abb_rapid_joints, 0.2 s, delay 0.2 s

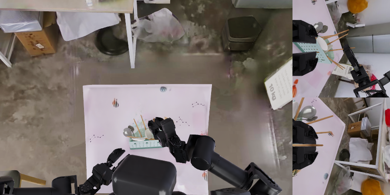R joints -18 -45 45 -134 -65 38 -42, 427 -29 232, 74 42 -52, 48 -88 -3, 5. L joints 125 100 55 -134 34 -23 36, 271 106 216, 72 -60 -34, -64 -77 0, 21. Camera 0 -6 1359, 44 1 -90, 0 -100 -1
T_ROB_R: MoveAbsJ [-17.9,-45.5,44.5,-134.1,-64.9,37.7,-42.1], vmax, fine, tool0;
T_ROB_R: g_MoveTo 5.2;
T_ROB_L: MoveAbsJ [125.1,100.0,54.6,-134.1,33.5,-22.7,36.2], vmax, fine, tool0;
T_ROB_L: g_MoveTo 21.0;

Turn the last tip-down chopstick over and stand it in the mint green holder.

T_ROB_R: MoveAbsJ [-17.3,-45.5,44.7,-134.0,-64.3,36.9,-41.6], vmax, fine, tool0;
T_ROB_R: g_MoveTo 16.0;
T_ROB_L: g_MoveTo 21.7;
